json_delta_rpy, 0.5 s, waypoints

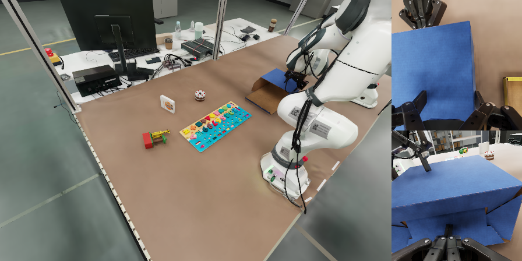R 367 -127 58, -4 90 -44, 99 -3 -15, 0. L 287 -3 120, 20 -27 -94, -98 -1 -21, 81. Camera -58 1153 752, 48 -46 -75, -63 -77 8

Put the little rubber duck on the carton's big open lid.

{"right": {"position": {"x": 0.6, "y": -61.0, "z": 19.3}, "rotation": {"roll": -5.2, "pitch": -2.8, "yaw": 2.2}}, "left": {"position": {"x": -2.3, "y": 1.8, "z": -5.0}, "rotation": {"roll": 0.4, "pitch": 0.3, "yaw": 0.0}, "grip": 0.91}}
